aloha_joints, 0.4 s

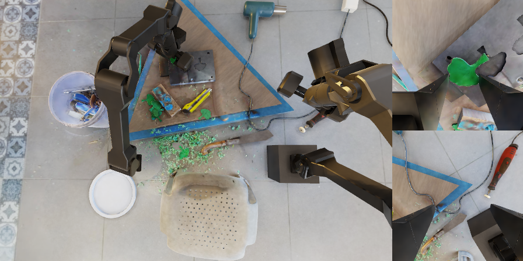R joints 19 69 56 -69 11 48, 210 -271 250, 20 -13 -97, -50 -87 2, 86. L joints -18 137 105 -58 0 17, 428 169 92, 0 1 -100, -58 -82 -1, 43. Camera 55 34 796, 10 5 -99, 0 -100 -5
[-0.319, 2.395, 1.825, -1.006, -0.005, 0.295, 0.50, 0.339, 1.198, 0.974, -1.197, 0.193, 0.844, 1.00]

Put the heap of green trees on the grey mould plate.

[-0.310, 2.423, 1.859, -1.017, 0.002, 0.303, 0.45, 0.339, 1.198, 0.974, -1.197, 0.193, 0.844, 1.00]
